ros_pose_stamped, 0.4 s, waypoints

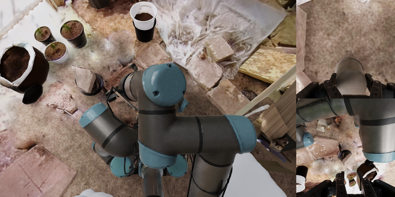R 281 96 614, 29 43 -86, -53 82 22, 30. L 482 -121 41, 0 0 -100, -82 -57 0, 66. Camera 80 -3 1160, 29 1 -96, -1 -100 -1
right_pose: {position: {x: 0.2813, y: 0.0958, z: 0.6139}, orientation: {x: -0.248, y: 0.931, z: 0.174, w: 0.204}}
right_gripper: {position: 0.0303}
left_pose: {position: {x: 0.4818, y: -0.1210, z: 0.0408}, orientation: {x: -0.887, y: 0.463, z: 0.000, w: 0.001}}
left_gripper: {position: 0.0657}

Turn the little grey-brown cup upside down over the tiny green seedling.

right_pose: {position: {x: 0.2815, y: 0.0958, z: 0.6137}, orientation: {x: -0.246, y: 0.932, z: 0.175, w: 0.200}}
left_pose: {position: {x: 0.4807, y: -0.1213, z: 0.0171}, orientation: {x: -0.886, y: 0.464, z: 0.004, w: 0.004}}
left_gripper: {position: 0.0318}
